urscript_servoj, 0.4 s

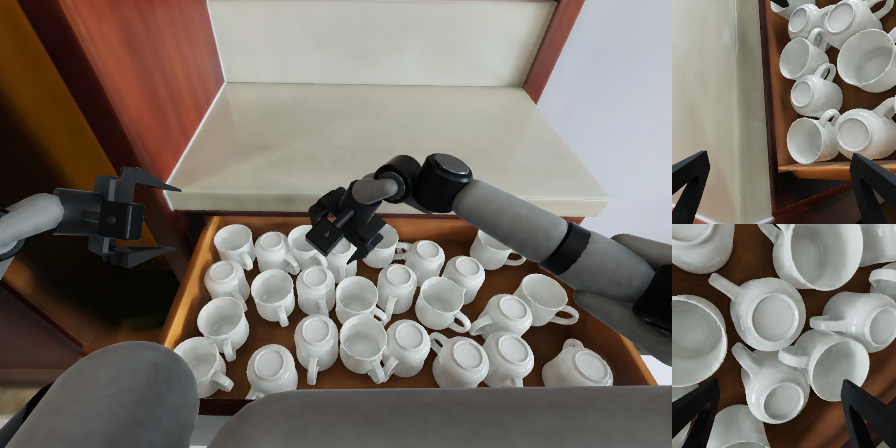R joints -29 31 -46 -116 -37 0 -80, 457 51 161, 1 37 -93, 58 75 31, 78. L joints 35 58 55 -124 18 -32 -74, 423 302 261, 48 -65 -59, -70 12 -70, 87. Torso joints 699. Base. Camera 64 57 620, 70 -2 -72, -1 -100 1
servoj([-0.5038, 0.5478, -0.7942, -2.0235, -0.6532, -0.0048, -1.4033]) # right
rq_move(35) # right
servoj([0.6070, 1.0107, 0.9570, -2.1699, 0.3144, -0.5614, -1.2968]) # left
rq_move(9) # left
set_torso([0.699])
set_base([0.000, 0.000, 0.0000])

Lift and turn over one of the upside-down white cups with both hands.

servoj([-0.6116, 0.3585, -0.9218, -1.8489, -0.8678, -0.1069, -1.4139]) # right
rq_move(36) # right
servoj([0.5921, 0.9779, 0.9871, -2.0705, 0.2446, -0.7476, -1.2495]) # left
rq_move(6) # left
set_base([0.000, 0.000, 0.0003])
